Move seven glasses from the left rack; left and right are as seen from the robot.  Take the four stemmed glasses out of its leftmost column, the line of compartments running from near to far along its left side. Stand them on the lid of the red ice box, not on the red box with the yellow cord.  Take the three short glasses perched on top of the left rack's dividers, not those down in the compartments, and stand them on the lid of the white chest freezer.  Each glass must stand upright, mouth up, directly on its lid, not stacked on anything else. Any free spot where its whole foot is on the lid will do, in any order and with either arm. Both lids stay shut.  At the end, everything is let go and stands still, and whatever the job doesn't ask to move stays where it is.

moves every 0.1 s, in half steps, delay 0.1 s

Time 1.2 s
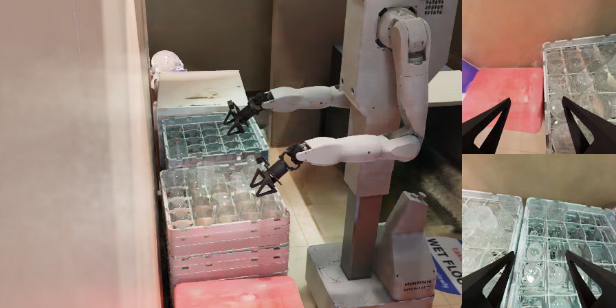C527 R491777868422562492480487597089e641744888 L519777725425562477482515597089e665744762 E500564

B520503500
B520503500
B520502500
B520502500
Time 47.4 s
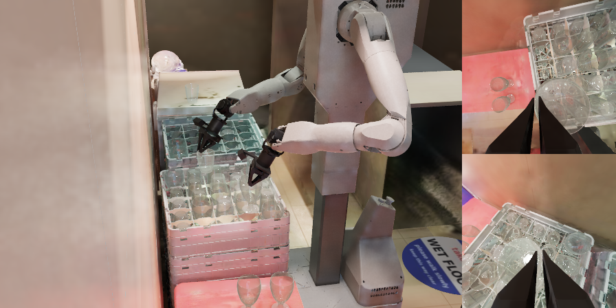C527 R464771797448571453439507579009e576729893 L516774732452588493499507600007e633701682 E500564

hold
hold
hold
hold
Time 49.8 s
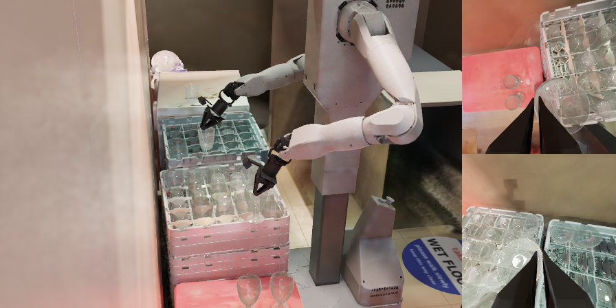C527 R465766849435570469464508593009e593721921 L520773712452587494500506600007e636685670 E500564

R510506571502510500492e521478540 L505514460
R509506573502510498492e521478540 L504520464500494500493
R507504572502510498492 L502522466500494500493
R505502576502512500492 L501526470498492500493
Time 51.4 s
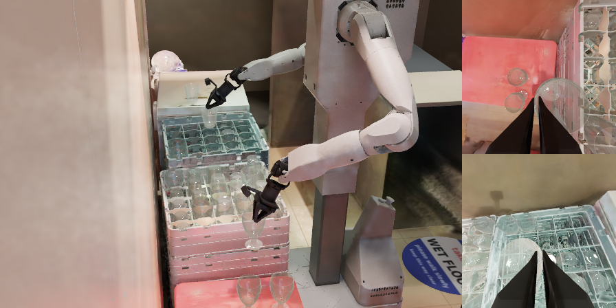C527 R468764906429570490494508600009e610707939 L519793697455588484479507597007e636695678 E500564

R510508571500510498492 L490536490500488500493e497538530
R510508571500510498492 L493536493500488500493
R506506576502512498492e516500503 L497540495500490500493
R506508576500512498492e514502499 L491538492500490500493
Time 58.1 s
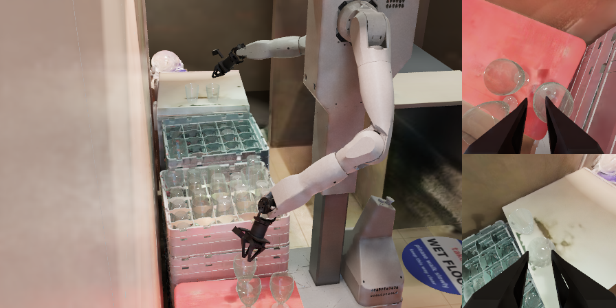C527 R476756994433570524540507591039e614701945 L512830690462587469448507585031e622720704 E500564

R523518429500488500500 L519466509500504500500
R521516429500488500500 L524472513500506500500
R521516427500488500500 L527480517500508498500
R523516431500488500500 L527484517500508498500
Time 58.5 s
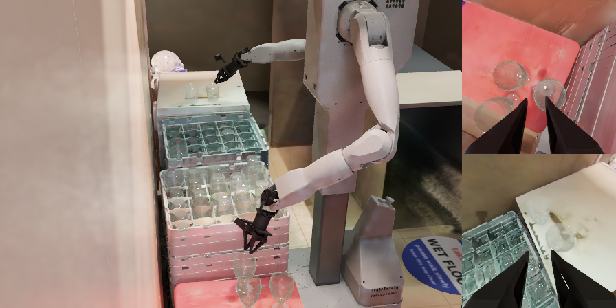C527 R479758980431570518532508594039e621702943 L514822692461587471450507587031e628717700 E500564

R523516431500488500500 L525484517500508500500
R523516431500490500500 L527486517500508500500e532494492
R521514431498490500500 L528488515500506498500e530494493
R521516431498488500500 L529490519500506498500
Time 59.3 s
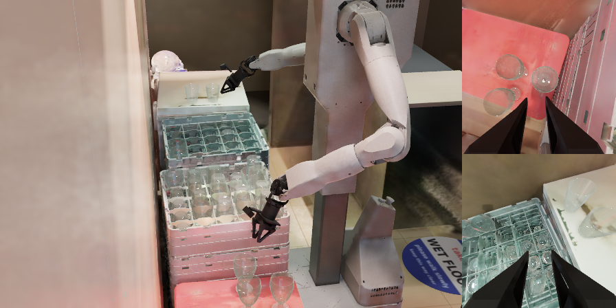C527 R486762952429570507516507598039e631703939 L522814699458587475459507591031e637712695 E500564

R521516429498490500500 L527488519500508500500
R520512433500488500500 L527488519500508498500
R520512433500488500500 L527486519500508498500
R518512434500488500500e520512481 L523486516500508500500
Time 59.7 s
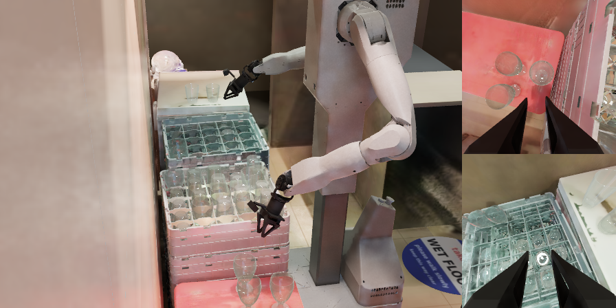C527 R490764938429570500508508599039e635704936 L526811703457587478465506593031e641709692 E500564

R518512432500488500500e518516477 L525488517498508500500
R521514429498490500500 L527488517500510498500
R519514428498490500500 L527486521500508498500
R518510434500488500500 L525486517500508500500
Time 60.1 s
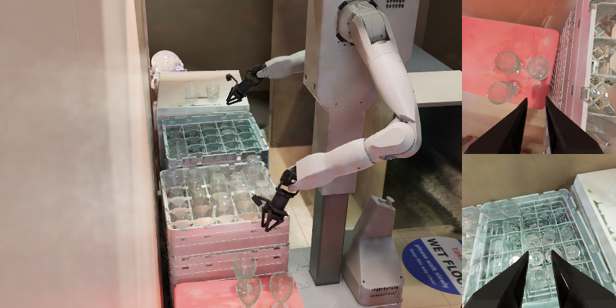C527 R494767924429570494499508600039e639705933 L530807707455587480470507595031e644705689 E500564

R518510432500488500500 L525486519500508500500
R518510434500488500500e513512482 L525486517500508498500
R518512432500488502500e514514478 L525486519500508498500
R519514430498490502500 L525486519500508500500e520488491
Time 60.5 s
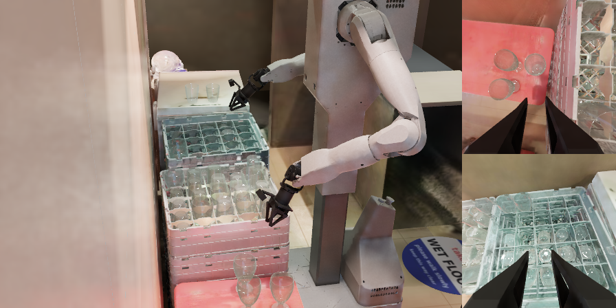C527 R497768910430570489491507599039e641706931 L534803710454587482475506597031e647702686 E500564

R519512430498490500500 L525488519500508500500e521488494
R516508434498490500500 L529490519500508498500
R516508434500488500500 L527486519500510498500
R516510436500488502500 L523484518500510500500
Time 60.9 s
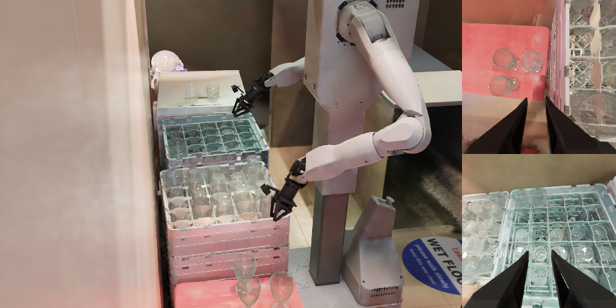C527 R502771896432571482483508598039e642707929 L538800714454587485480507598031e650699684 E500564

R514510431500488502500e505514483 L523486518500508500500
R514508433500490500500e504516480 L527486521500508498500
R514508431498490500500 L527488521500508498500
R515508430498488502500 L525486519500508500500
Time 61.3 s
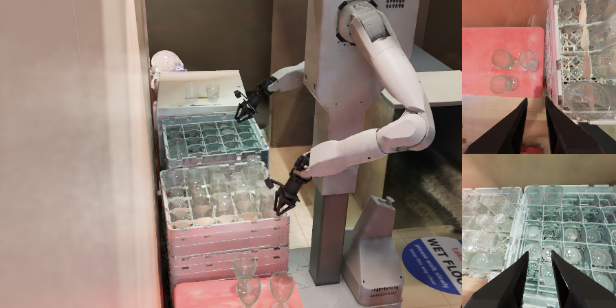C527 R505773882433571477474508596039e643708926 L542796718453587488486507599031e652695682 E500564

R514508433500488502500 L523486516500508500500
R512506435500490502500 L525488519500508498500
R512508433500490500500 L523488520500508498500
R512508433500488500500 L520486524500508500500
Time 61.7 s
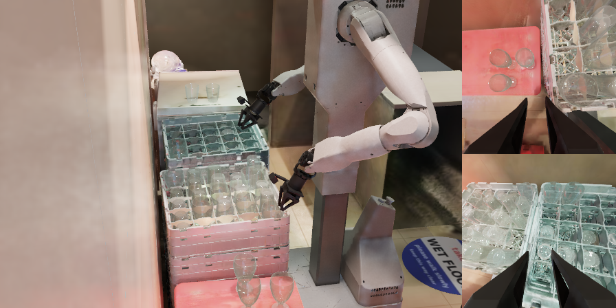C527 R509775868435571471466508594039e642710925 L546793722452587490492507599031e653691679 E500564

R512508433500488502500 L520488524500506500500
R512508435500490502500e495518481 L520490526500506500500
R512508433498490500500 L517492530500506500500
R514508431498490500500 L513492529500506498500e513508508
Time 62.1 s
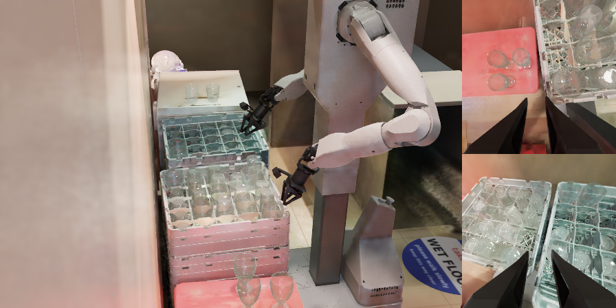C527 R513777855438571466459507591039e640712923 L548790726451587492496507600031e654690678 E500564

R514508433500488502500 L508494532e512518514
R512510433500488502500 L506498536
R510510435500490500500 L505500542502502500500
R510510435500490500500 L497504538
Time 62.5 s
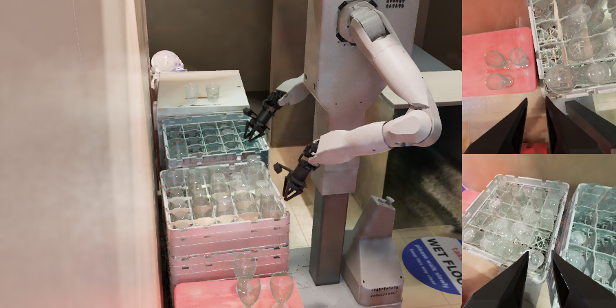C527 R516778840441570460450508586039e638715919 L550788732452587493499507600031e656692680 E500564

R511510437500490500500 L488508530
R514512435498490500500 L482514523
R514512435500490500500 L479522514
R507516438500490500500 L483528505e501534529
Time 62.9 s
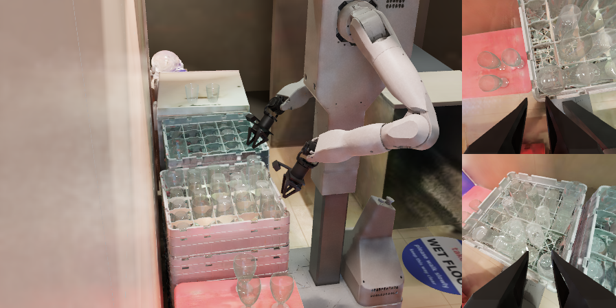C527 R520780827445570455444508582039e635719915 L549790738452587494499507600031e656696684 E500564

R499516449500492500500 L485524503e504528525
R493516462 L491518504
R489516474500498502500e491518474 L499516504
R489518480 L498512500
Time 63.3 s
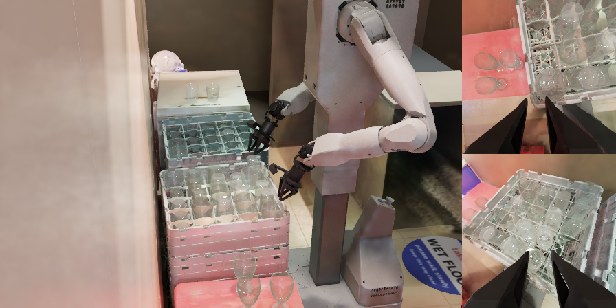C527 R520782817447570453440507579039e631722911 L546793739452587494499507600031e655701688 E500564

R491518482 L494510499
R492516486 L494508501
R490512488 L496506501
R492512488 L496506501
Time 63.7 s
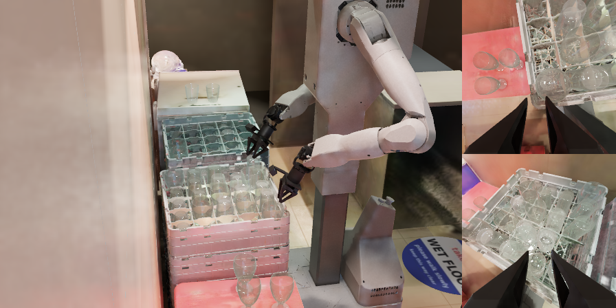C527 R519785814447570453439507579039e630724908 L546795738452587493499507600031e655701688 E500564

R496510491 L498506500
R493510493 L498506502
R493512495 L498508502e504512511
R495508495 L498506502e504510509
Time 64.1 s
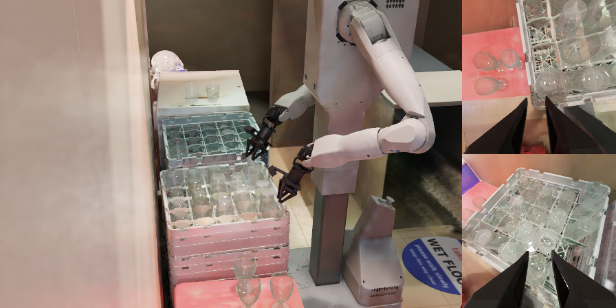C527 R518787813447570453440507579039e629725906 L545795738452587493499507600031e655701689 E500564

R499504496 L500506502
L504506501
L504506501
L504506501
L504506501
L504506501
L504504501
L502504500
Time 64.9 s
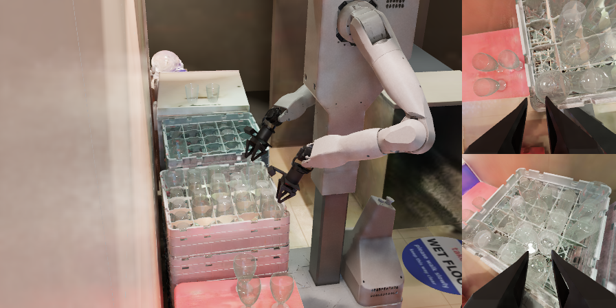C527 R517787812447570453440508579039e628725905 L544795738451587494499507600031e655702690 E500564

hold
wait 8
R494514491 L494518499
R489524482 L488532498
R481532472 L479544494
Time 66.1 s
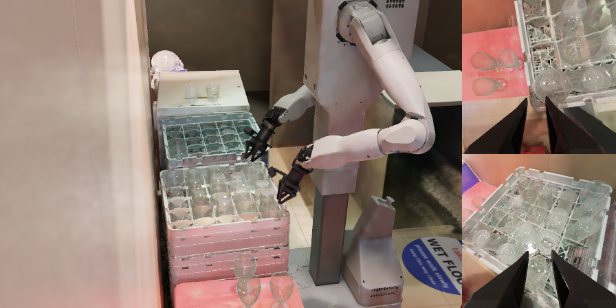C527 R517789811447570453440507579039e628726904 L545797738452588494500507600031e655703690 E500564

R475532469 L468544496
R474528475 L469538494
R477522482 L474530495
R480520486 L478526498
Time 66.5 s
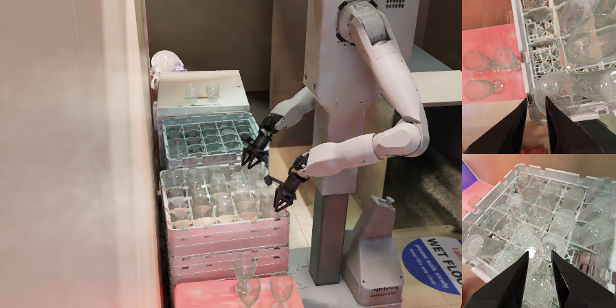C527 R513794806447570453440508579039e624729899 L541806737452588494500507600031e652707694 E500564

R484520487 L478524498
R490512490500498500461 L484514499500500502469
R495504495500498500461 L490504500500500502469
R498502500500500500476 L494502501500500502482
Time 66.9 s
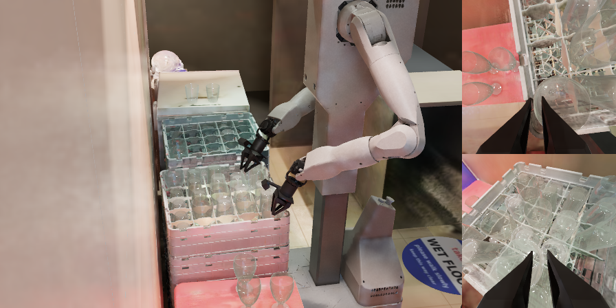C527 R511797804447570452439508579018e621730897 L539809737452588494499507600013e650710696 E500564

R500504502500500500489 L496502501500500500492
R502506502500500500489 L496502501500500500492
R500504502500500500489 L496502499500500500492
R500492502 L496486499
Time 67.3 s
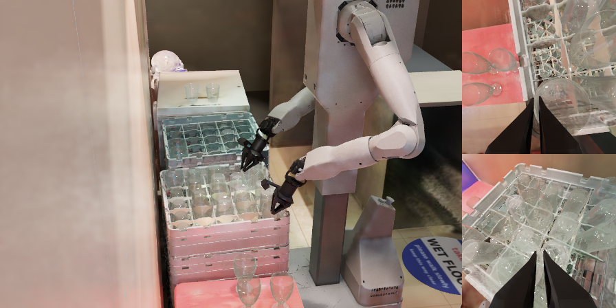C527 R511797804447570452439508579012e621730897 L539809737452588494500507600008e650710695 E500564

R500480500 L496472499
R500456500 L497444504
R496434497498500502490 L494420499e521480484
R496414499498500502491 L498400500e526474478
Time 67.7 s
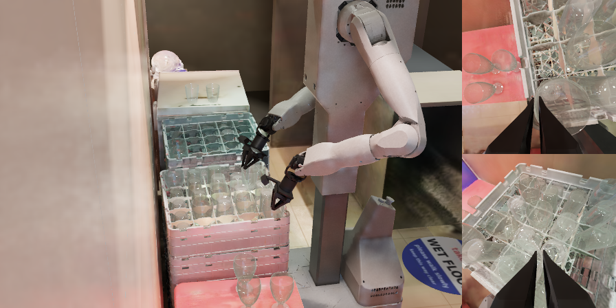C527 R511792804448571453439508579010e622730897 L539802737453588494500507600008e651708694 E500564

R498404498498500502491 L504394503
R497408495 L508404510
R499422496 L505414505
R498444498 L502436500
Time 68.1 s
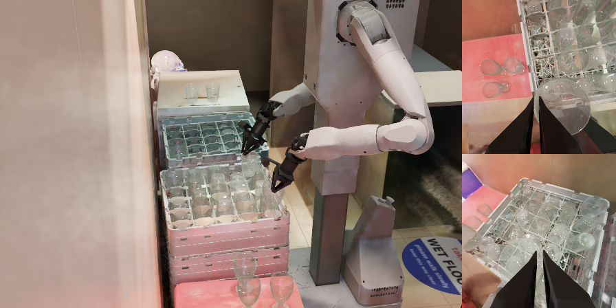C527 R511776804448571453439507579010e623729899 L539782737453588494499507600008e654702689 E500564

R498456498 L502452502
R500478498 L502478502
R500490498e494502509 L502494502
Re492502509
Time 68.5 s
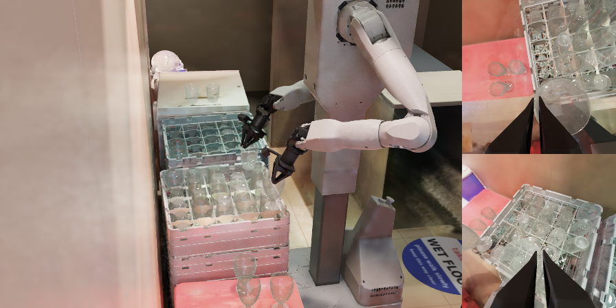C527 R511769804447571453439507579010e623729899 L539774737453588494500507600008e655700687 E500564

R498496500
R496494497
R497494495
R496496497
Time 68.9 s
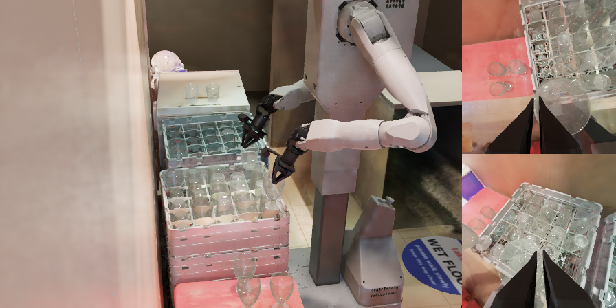C527 R511769805447571453439507579010e623729900 L539774737453588494500507600008e655699687 E500564

hold
hold
hold
hold
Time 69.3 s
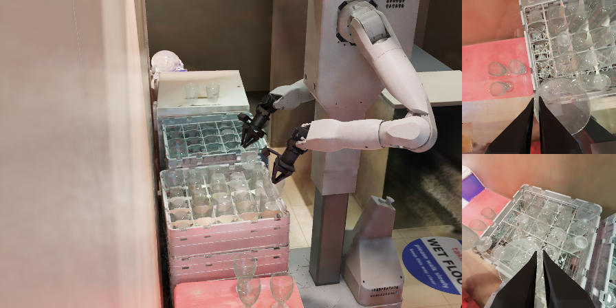C527 R511768805447570453439507579010e623729901 L539774737452588494500507600008e655699687 E500564

hold
R499502516500502500491 L501502494
R498502532500504500491 L502502490
R498502557500508500491 L504502480
R501508575502512498491 L507502475
R505508574502512498491 L507504471
